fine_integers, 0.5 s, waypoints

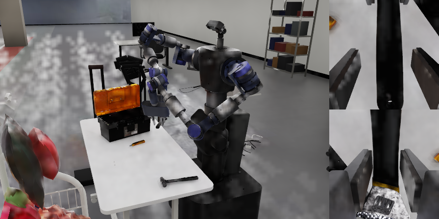R 361 35 189, 11 14 -98, 83 -56 1, 24. L 401 90 198, -25 -34 -90, -82 57 1, 45. Camera 942 1674 901, -32 -88 -34, -94 34 0
36079,3543,18930,-27022,-14376,-2471,2413,40134,8974,19764,12684,-24216,2697,4511

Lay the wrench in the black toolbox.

36753,2637,19011,-27349,-13919,-2419,0,40826,10015,22281,12727,-24210,2689,4551
